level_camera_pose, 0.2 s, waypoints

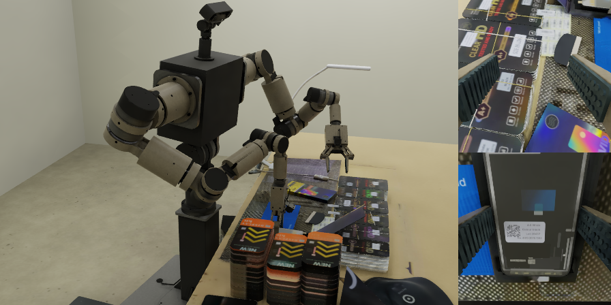R 161 852 1553, 0 100 0, -27 0 -96, 68. L 399 728 1805, -6 67 -74, -100 0 8, 60. Base. Camera 871, 0 34 94, 100 0 0
R540713638500600500473500404068 L600682701494567426400500508060 B500500500

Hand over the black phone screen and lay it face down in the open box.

R540713638500600501473501404076 L600682701494567426400500509058
